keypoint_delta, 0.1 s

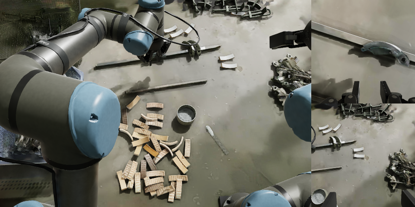R 325 529 402, -1 88 48, 100 -2 5, 88. L -15 876 591, 1 100 0, 88 -1 48, 33. Camera 950, -1 91 42, 100 1 0

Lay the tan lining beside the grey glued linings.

L482499471508500491490500512
